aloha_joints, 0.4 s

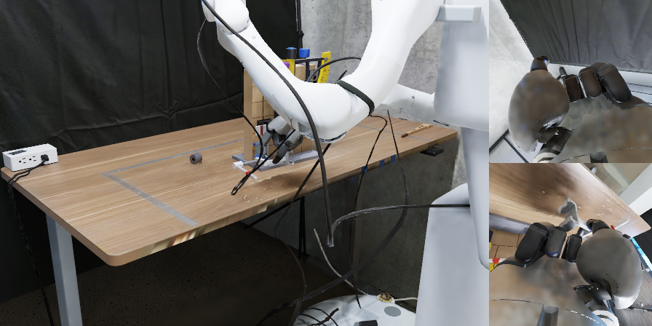R joints -48 -7 -70 -114 -62 -59 30, 349 230 78, -10 33 -94, -99 8 14, 8, tips -74 -154 219, -73 -168 220, -38 -138 130, -17 -140 127, 0 -149 119. L joints 60 37 -31 -124 10 -17 -11, 509 278 568, 70 -60 -38, 61 23 76, 30, tips -56 151 219, -57 192 220, -22 149 125, -2 151 121, 15 158 110. Camera -520 1135 496, 69 -64 -32, -68 -73 0
[1.044, 0.646, -0.541, -2.170, 0.178, -0.304, -0.198, 0.32, -0.056, 0.151, 0.219, -0.057, 0.192, 0.220, -0.022, 0.149, 0.125, -0.002, 0.151, 0.121, 0.015, 0.158, 0.110, -0.833, -0.119, -1.215, -1.998, -1.078, -1.025, 0.516, 0.08, -0.074, -0.154, 0.219, -0.073, -0.168, 0.220, -0.038, -0.138, 0.130, -0.017, -0.140, 0.127, 0.000, -0.149, 0.119]

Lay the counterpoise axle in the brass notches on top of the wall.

[1.044, 0.646, -0.541, -2.170, 0.178, -0.304, -0.198, 0.31, -0.056, 0.150, 0.219, -0.057, 0.192, 0.220, -0.022, 0.149, 0.125, -0.002, 0.151, 0.121, 0.015, 0.158, 0.110, -0.858, -0.234, -1.181, -2.189, -1.054, -0.951, 0.509, 0.00, -0.074, -0.154, 0.220, -0.073, -0.169, 0.220, -0.038, -0.138, 0.130, -0.017, -0.140, 0.127, 0.000, -0.149, 0.119]
